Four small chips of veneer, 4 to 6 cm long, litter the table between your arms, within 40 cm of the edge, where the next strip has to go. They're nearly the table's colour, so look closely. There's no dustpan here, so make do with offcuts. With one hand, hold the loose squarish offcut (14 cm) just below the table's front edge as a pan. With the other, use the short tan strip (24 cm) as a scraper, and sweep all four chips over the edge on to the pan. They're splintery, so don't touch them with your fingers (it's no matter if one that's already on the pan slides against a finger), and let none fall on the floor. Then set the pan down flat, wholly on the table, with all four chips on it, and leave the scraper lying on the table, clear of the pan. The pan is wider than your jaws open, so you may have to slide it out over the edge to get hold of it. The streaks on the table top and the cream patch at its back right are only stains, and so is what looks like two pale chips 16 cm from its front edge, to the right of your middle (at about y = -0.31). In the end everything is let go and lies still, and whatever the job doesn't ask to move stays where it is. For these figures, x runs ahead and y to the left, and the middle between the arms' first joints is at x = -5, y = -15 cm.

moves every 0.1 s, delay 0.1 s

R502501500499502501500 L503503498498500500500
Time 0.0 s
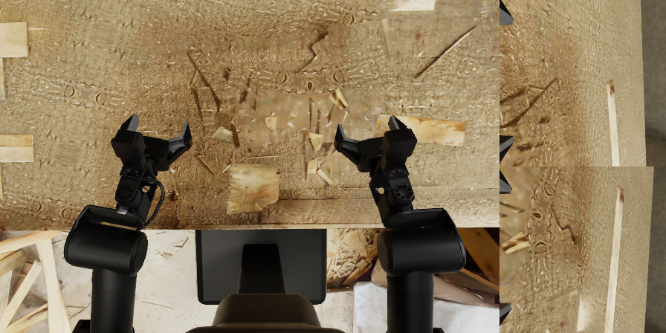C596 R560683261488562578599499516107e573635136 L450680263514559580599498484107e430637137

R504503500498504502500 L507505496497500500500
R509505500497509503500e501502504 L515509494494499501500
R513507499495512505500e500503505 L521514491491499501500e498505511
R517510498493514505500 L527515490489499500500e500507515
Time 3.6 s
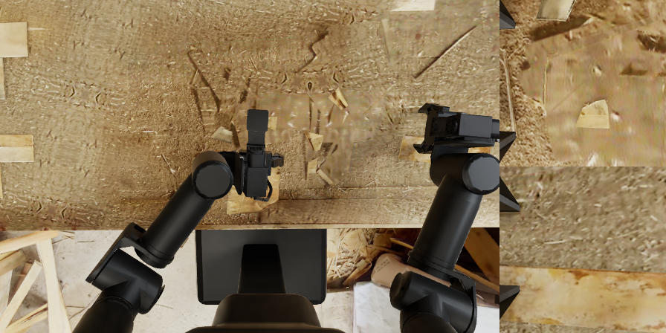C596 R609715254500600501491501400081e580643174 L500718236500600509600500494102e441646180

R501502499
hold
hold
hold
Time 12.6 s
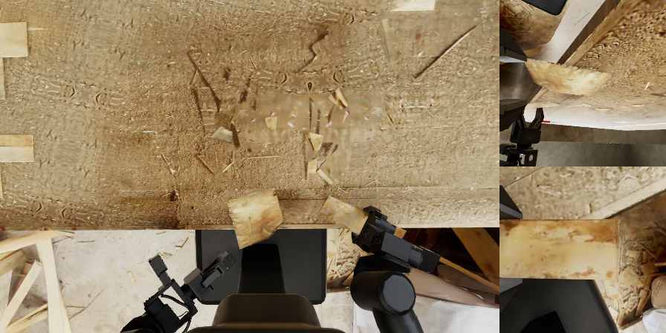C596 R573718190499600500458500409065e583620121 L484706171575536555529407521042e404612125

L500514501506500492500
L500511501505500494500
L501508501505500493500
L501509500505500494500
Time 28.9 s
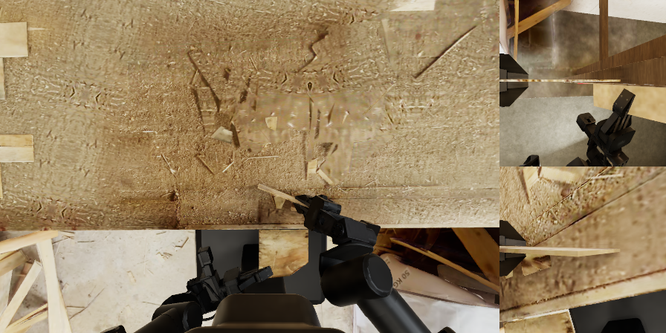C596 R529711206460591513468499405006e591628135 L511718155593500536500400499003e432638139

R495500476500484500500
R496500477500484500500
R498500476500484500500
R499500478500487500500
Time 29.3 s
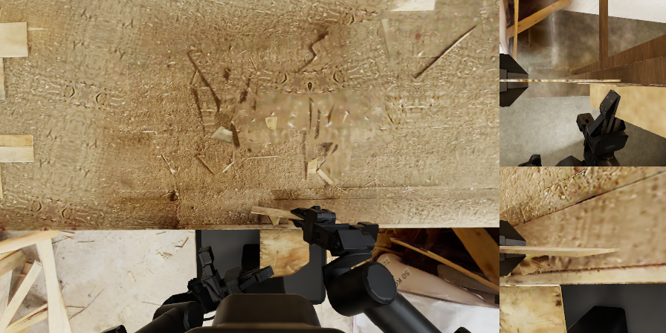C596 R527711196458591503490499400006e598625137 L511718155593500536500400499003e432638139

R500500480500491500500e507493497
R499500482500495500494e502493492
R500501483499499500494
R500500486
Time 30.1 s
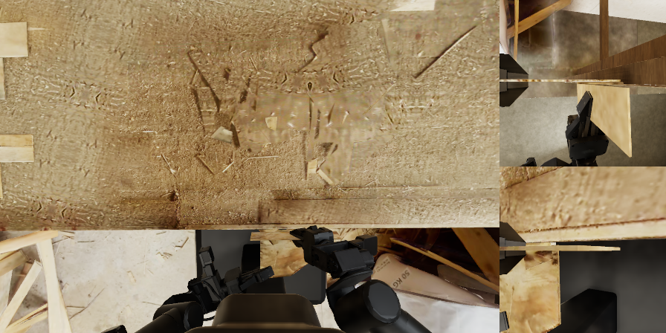C596 R527711183458591498501499400003e602620134 L511718155593500536500400499003e432638139

R499485508
R498489522501501500498
R498495532501502500498
R498499538502503500498
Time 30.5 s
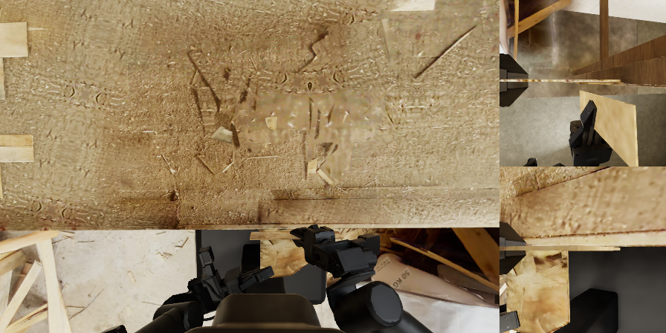C596 R526707187458591498501498400003e602621135 L511718155593500536500400499003e432638139

R499501539501503500498
R499501538
R499501540501503500498e484518514
R498501539501503500498e483518514 Le498502505
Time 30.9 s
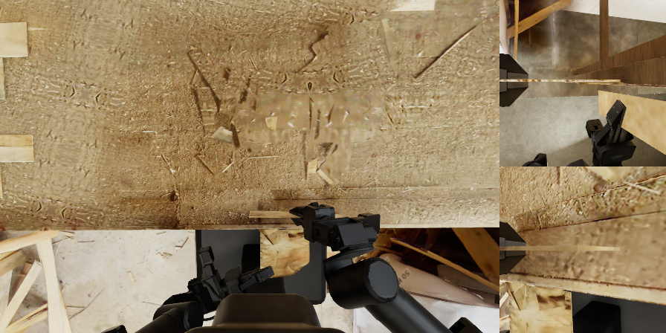C596 R526707201458591499498498400003e598628141 L511718155593500536500400499003e432638139

R498501538501503500498 Le498502505
R499501539
R498501539501503500498
R498500539501503500498
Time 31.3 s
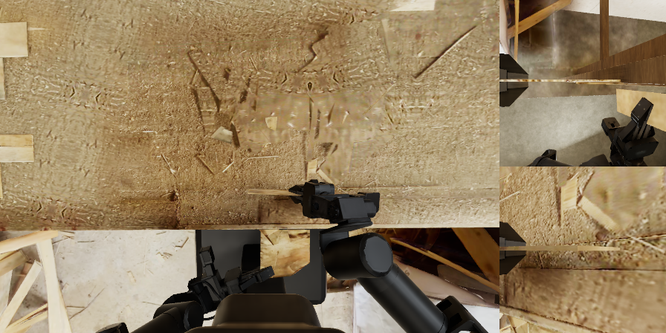C596 R525707215458591501495499400003e592634148 L512718155593500536500400499003e432639140

R498500538
R499500539501503500498
R499500539501503500498e485511524
R498500538
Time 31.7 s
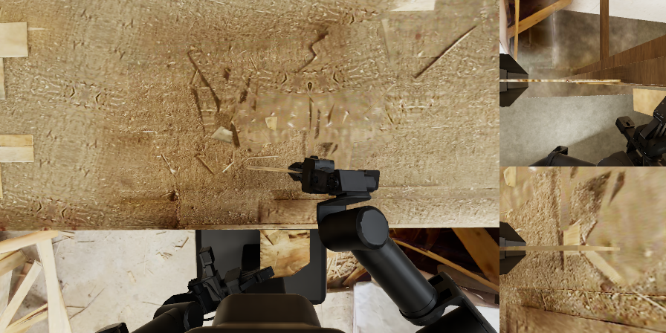C596 R525707229458591502492499400003e588639158 L512718155593500536500400500003e432639140

R498500538501503500498
R498500539501503500498
R498500538
R499500538500502500498
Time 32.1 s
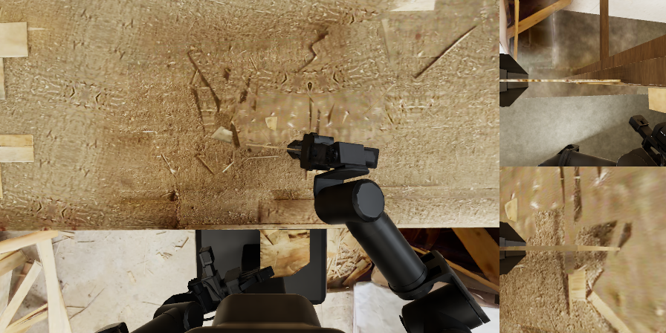C596 R524708243458591504489499401003e583642168 L512718155593500536500400499003e432639140

R498499534500503500498
R498499524
R499499519e503498520
R500500517e505497520
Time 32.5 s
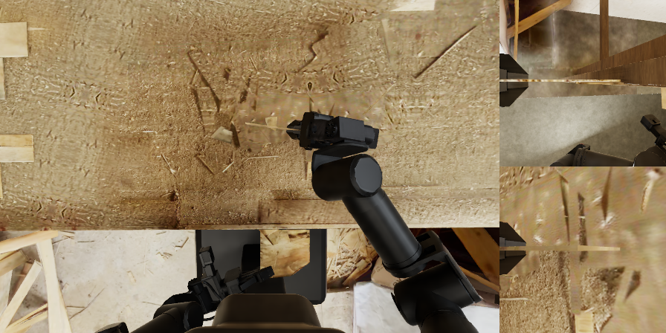C596 R523707254458591505486499401003e580643177 L512718155593500536500400499003e432639140

R501500518501501499498
R500500514
R498500511
R499500508
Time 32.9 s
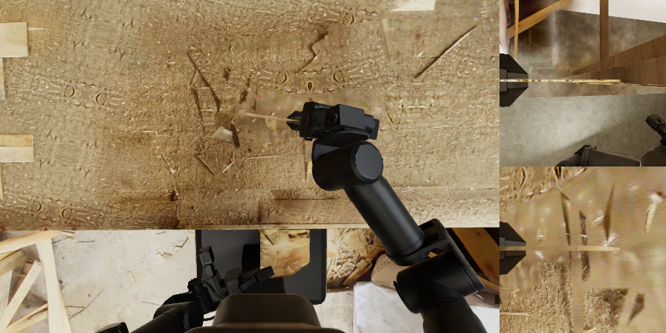C596 R524707260459591505485499401003e581642183 L512718155593500536500400499003e432639140

R499500507e504497509
R499500507500501501498e505497510
R501500510
R500500509
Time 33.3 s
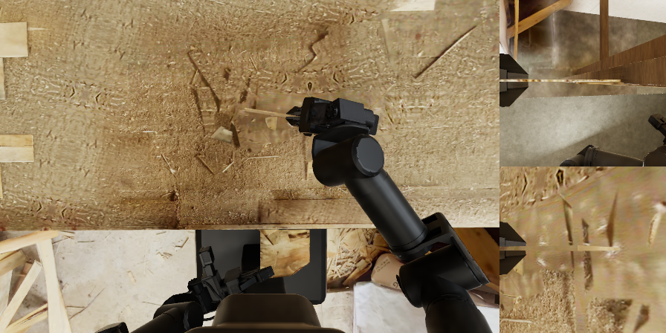C596 R523707262458591505485499401003e581641186 L512718155593500536500400499003e432639140

R500500506
R499500503
hold
hold
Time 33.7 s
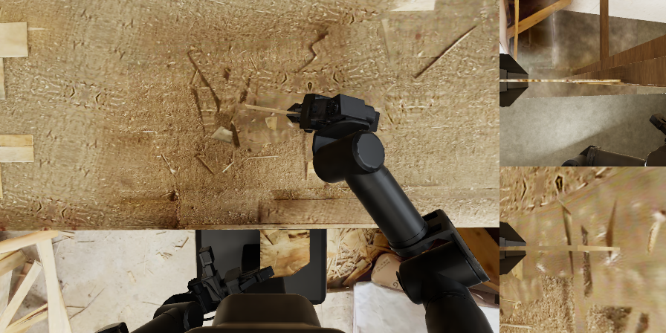C596 R524708264458591506484499401003e581641187 L512718155593500536500400499003e432639140

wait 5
R500503500
R500506500
R500508500500500500514
R500509500500500500505
R500506497
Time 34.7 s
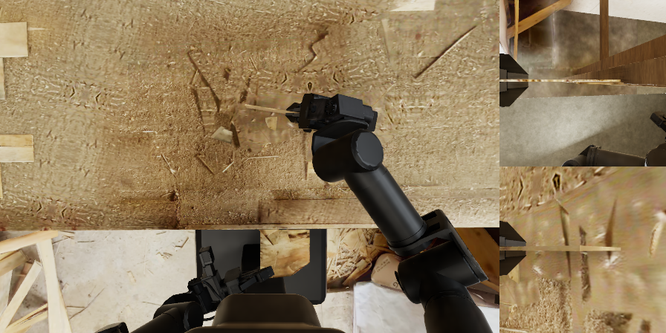C596 R523710264458590506484499401007e580641187 L511718155593500536500400499003e432639140

R500504494
R498502484
R497502475
R496502468
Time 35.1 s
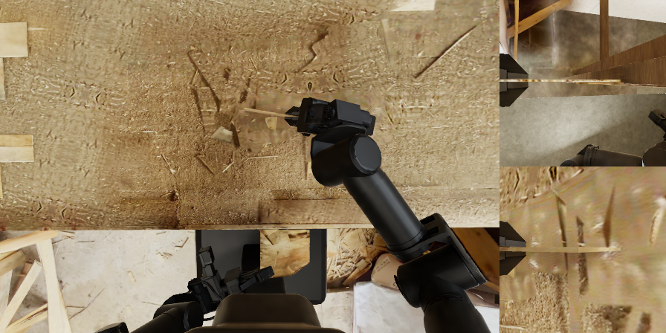C596 R523711261458590506484500401004e581642184 L511718155593500536500400499003e432639140

R496502466
R496501466
R496501466
R496500466
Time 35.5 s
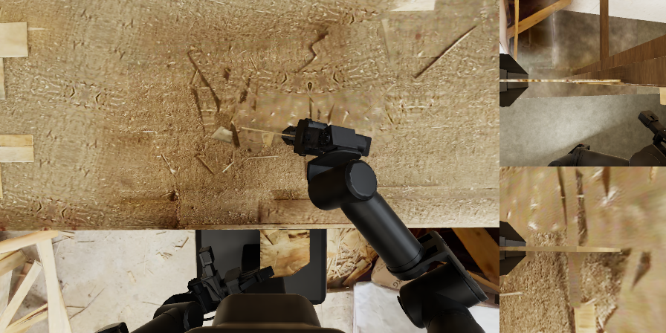C596 R521711249458590506484500401004e582642175 L511718155593500536500400499003e432639140

R495500466
R496501472
R497501478
R500499489500500499496
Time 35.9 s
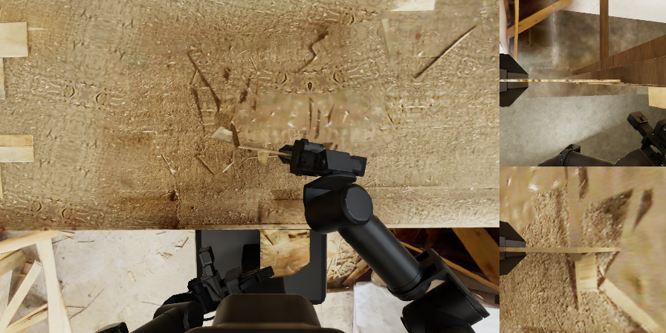C596 R519712237458590506484499401004e584642167 L511718155593500536500400499003e432639140

R500498495
R499492502
R498486505500498500500
R489487514500492500500
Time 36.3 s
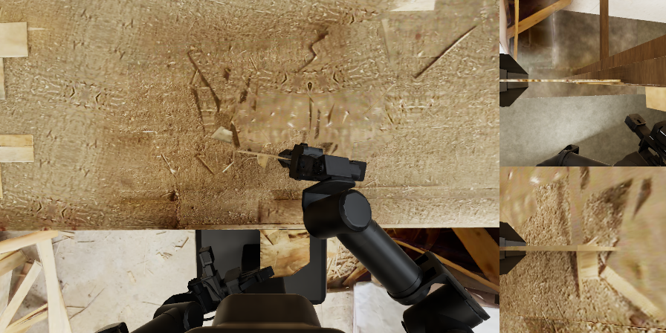C596 R518710236458591506485499401003e584642167 L511718155593500536500400499003e432639140

R482491519500488500498
R477495523501485500498
R474499523501484500498
R474500524500483500498
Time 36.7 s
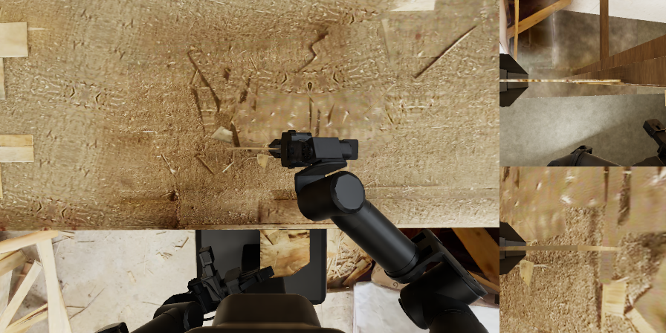C596 R511707243458591498502499400003e582642178 L511718155593500536500400499003e432639140

R474500524500483500498
R475500525501484499498
R474500524501483499498e484489547
R474500524500483500498e483485548
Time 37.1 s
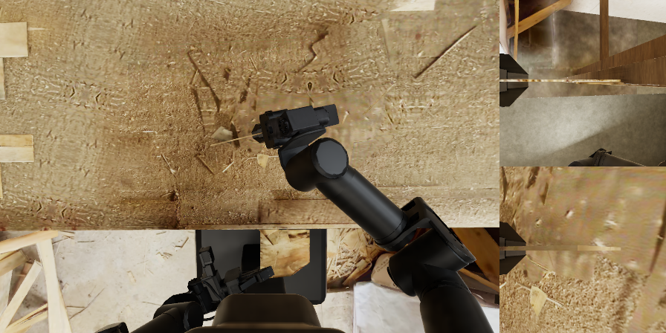C596 R500707252459590488526499404003e575641194 L511718155593500536500400499003e432639140

R479500525501485499498
R486500517501490499498
R488500512500492499498
R489501510500493499498e490487524
